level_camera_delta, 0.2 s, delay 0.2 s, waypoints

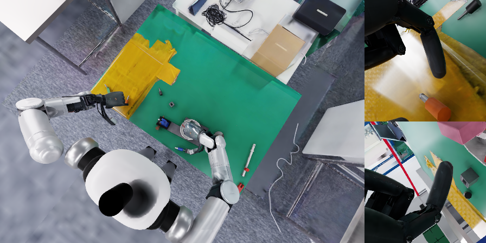R 59 1029 85, 5 85 53, -95 -13 30, 40, tips 82 127 66, 56 136 145, 33 96 74, 11 104 76, -12 113 68. L -368 1059 248, 13 98 16, -98 11 14, 42, tips 51 -123 97, 3 -141 151, -10 -96 73, -31 -98 75, -50 -97 68. Camera 1117, 1 99 13, 100 -1 0

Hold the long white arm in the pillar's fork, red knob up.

R501498499501501500506t500500500i500500500 L500500500500500501499t500500500i500500500m500500500
